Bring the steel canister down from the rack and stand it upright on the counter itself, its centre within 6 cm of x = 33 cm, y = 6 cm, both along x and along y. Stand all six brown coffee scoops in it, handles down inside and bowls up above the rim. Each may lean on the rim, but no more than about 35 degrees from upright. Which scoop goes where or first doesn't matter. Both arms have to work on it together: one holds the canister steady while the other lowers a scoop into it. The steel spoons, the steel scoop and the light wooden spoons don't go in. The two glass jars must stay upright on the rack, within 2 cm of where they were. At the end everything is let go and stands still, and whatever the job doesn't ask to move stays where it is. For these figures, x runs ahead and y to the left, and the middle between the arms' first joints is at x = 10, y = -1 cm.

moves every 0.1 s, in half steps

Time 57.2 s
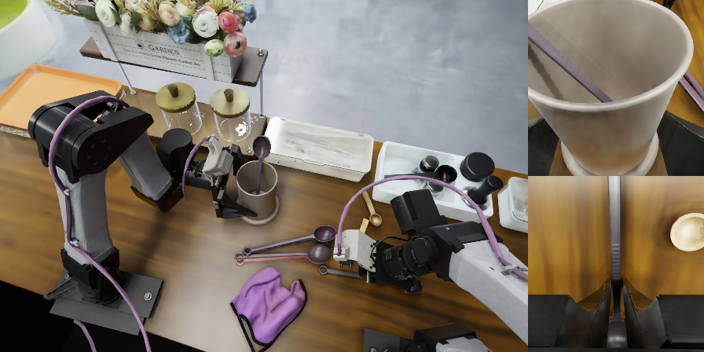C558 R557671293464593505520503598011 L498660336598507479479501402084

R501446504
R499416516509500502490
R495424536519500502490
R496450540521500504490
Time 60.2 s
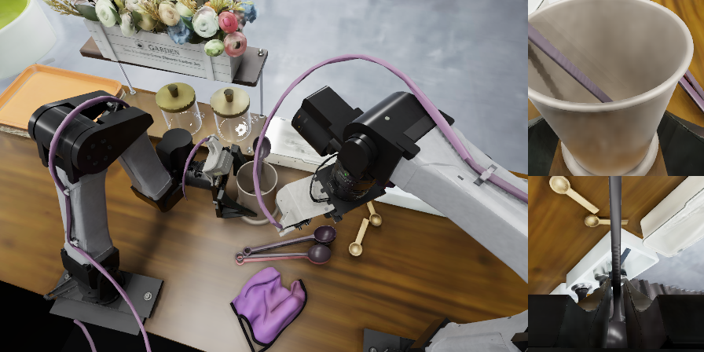C558 R539623322508597525454482587011 L498660336598507479479501402084

R451462558522464458490
R448464554522464458490
R444466553524466458490
R439466550526466460490
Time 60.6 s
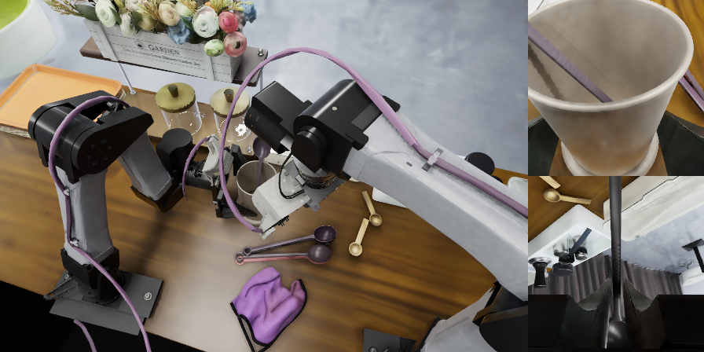C558 R528617330518591538435482574011 L498660336598507479479501402084

R436468546526466460490
R433468541526466458490
R430470538526466458490
R424472535528466457490
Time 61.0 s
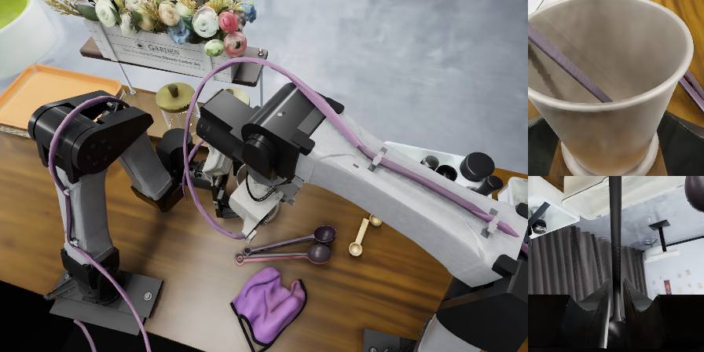C558 R516611335523582553420485558011 L498660336598507479479501402084

R422474529530466457490
R449482521521476467490
R447482518523478466490
R436478518525476466490
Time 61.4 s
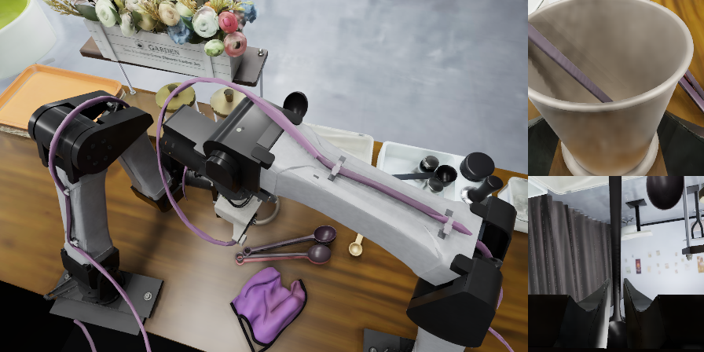C558 R506607337526572564411492545011 L498660336598507479479501402084

R443486512522480471490
R444516508520480471490
R444534506523482473490
R461568500516488472490
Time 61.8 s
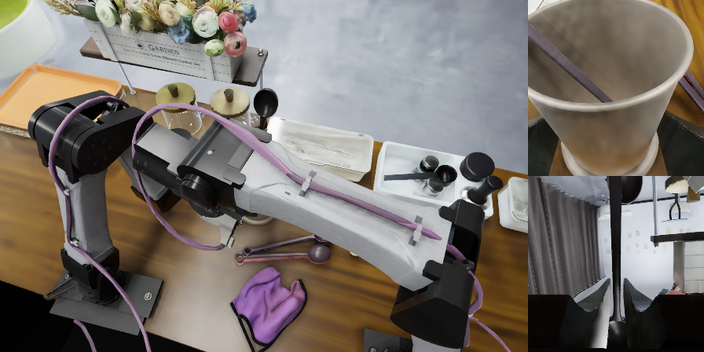C558 R496607338523563575406493535011 L498660336598507479479501402084

R480596494509494474490
R495604497504500479490
R499602496502500481490
R499596494503500485490
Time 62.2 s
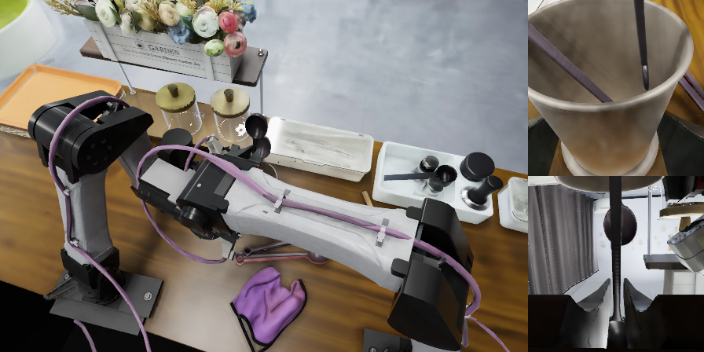C558 R495621338525560576406497533011 L498660336598507479479501402084

R500590492501502487490
R503570493501502487490
R503562493502502489490
R503556495504502491490
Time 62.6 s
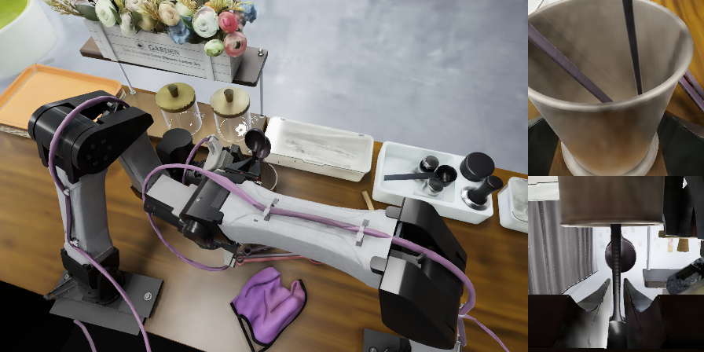C558 R494628337526560576406499533011 L498660336598507479479501402084

R505556493504502491490
R505554495504502489490
R505548495502500489490
R505546495502500491490
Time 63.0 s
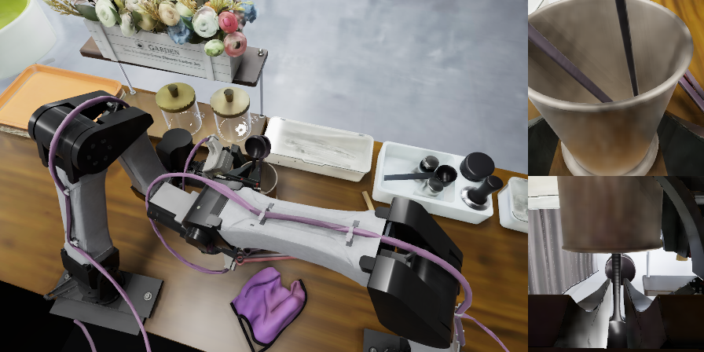C558 R494633337526560576406499533011 L498660336598507479479501402084

R507544494502500489490
R507544494502502489490
R505542495502502489490
R505538495502500489490
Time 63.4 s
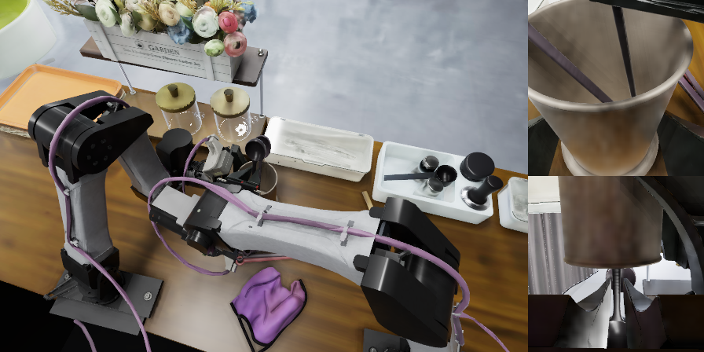C558 R494635337526560575406499533011 L498660336598507479479501402084

R505534495504500491490
R507530494504500491490
R507526494502500491490
R507524494502500489490
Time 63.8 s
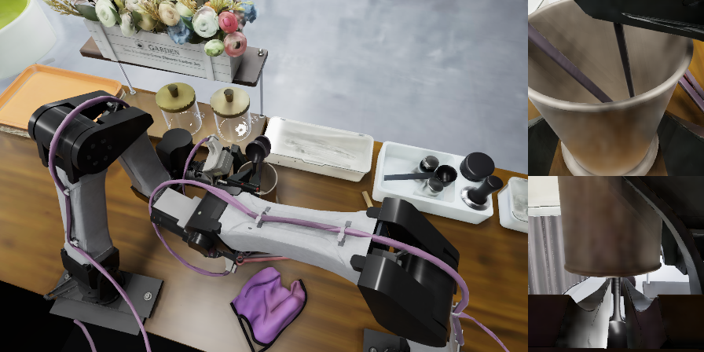C558 R494637337526560576406499533011 L498660336598507479479501402084

R505522495502500491490
R505520495502500491490
R503514497503502493490
R502506500
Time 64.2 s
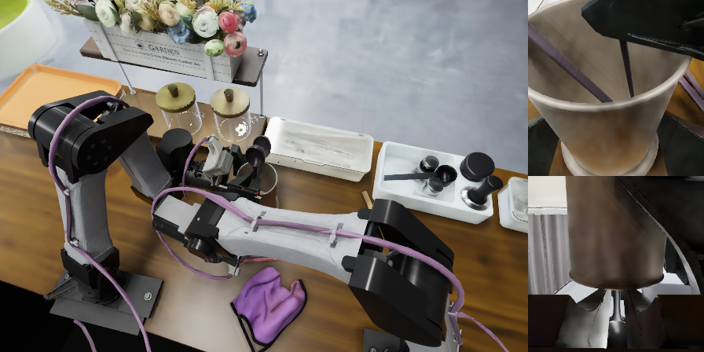C558 R495639336528558577406503533011 L498660336598507479479501402084

R502504500
R500504500
R500506500
R500504500
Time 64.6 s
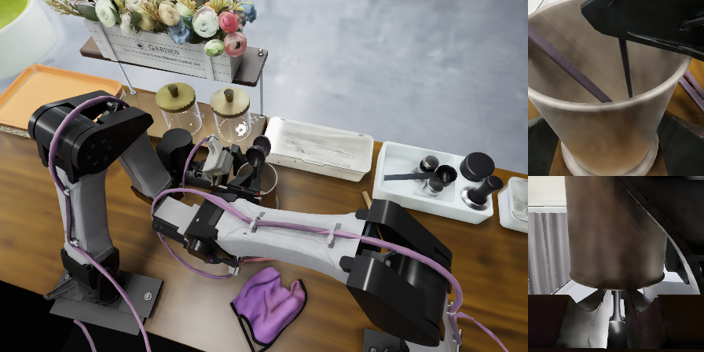C558 R495638336529557577406502534011 L498660336598507479479501402084

R498504500
R498504500
R498504500
R498504500
R498504500
R498504500
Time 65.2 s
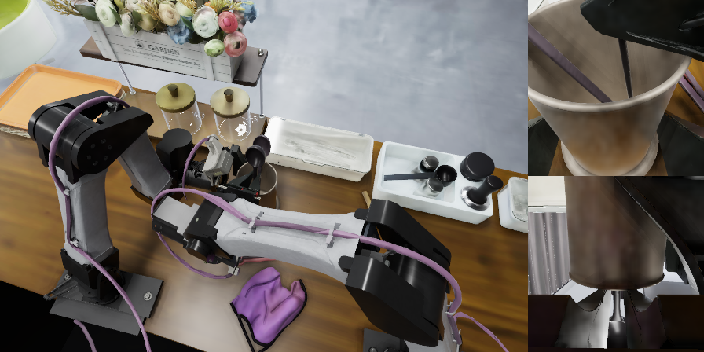C558 R495638336529557577406502534011 L498660336598507479479501402084

R498504500496498501519
R500504500496500501519
R500504500498500500515
hold
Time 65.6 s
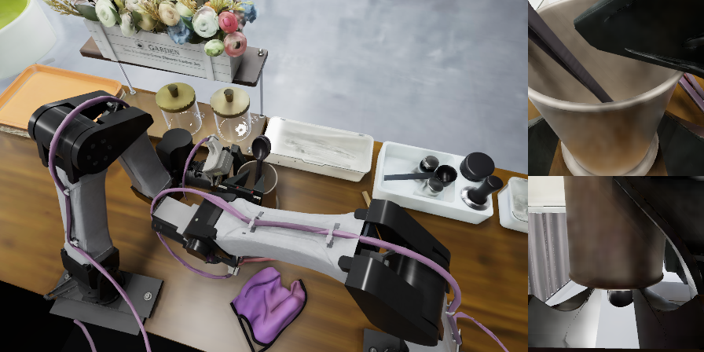C558 R495638336529557577406502534029 L498660336598507479479501402084

hold
hold
R494488481
R488476464
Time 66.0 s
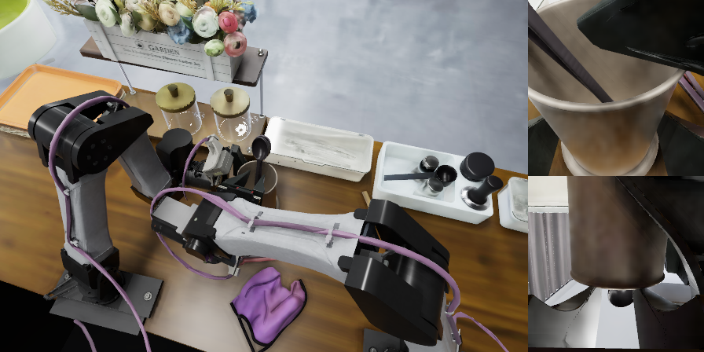C558 R495639335530558576406505534029 L498660336598507479479501402084

R481456439497502507500
R471438424499504515500
R488444445496516528500
R506466472490526539500
